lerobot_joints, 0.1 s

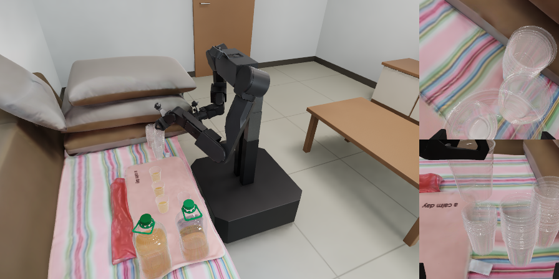R joints 18 33 62 -124 -6 -66 8, 342 -159 216, 97 0 -26, 0 -100 0, 84. L joints 23 -3 -52 101 22 9 -62, 498 -128 244, 45 -61 -65, -76 -65 7, 59. Torso joints 160. Base. Camera 672 1168 1018, -28 -78 -56, -94 34 0
{"right_j1.pos": 17.9, "right_j2.pos": 33.3, "right_j3.pos": 61.9, "right_j4.pos": -124.3, "right_j5.pos": -5.6, "right_j6.pos": -66.4, "right_j7.pos": 7.6, "right_grip.pos": 84, "left_j1.pos": 23.3, "left_j2.pos": -3.0, "left_j3.pos": -51.9, "left_j4.pos": 100.8, "left_j5.pos": 22.4, "left_j6.pos": 8.7, "left_j7.pos": -62.5, "left_grip.pos": 59, "t1.pos": 159.5, "forward.pos": 0.0, "left.pos": 0.0, "turn_left.pos": 0.0}

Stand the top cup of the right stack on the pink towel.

{"right_j1.pos": 17.9, "right_j2.pos": 33.3, "right_j3.pos": 61.9, "right_j4.pos": -124.3, "right_j5.pos": -5.6, "right_j6.pos": -66.4, "right_j7.pos": 7.6, "right_grip.pos": 85, "left_j1.pos": 19.6, "left_j2.pos": -7.4, "left_j3.pos": -50.1, "left_j4.pos": 104.6, "left_j5.pos": 21.3, "left_j6.pos": 10.7, "left_j7.pos": -62.0, "left_grip.pos": 57, "t1.pos": 159.5, "forward.pos": 0.0, "left.pos": 0.0, "turn_left.pos": 0.0}
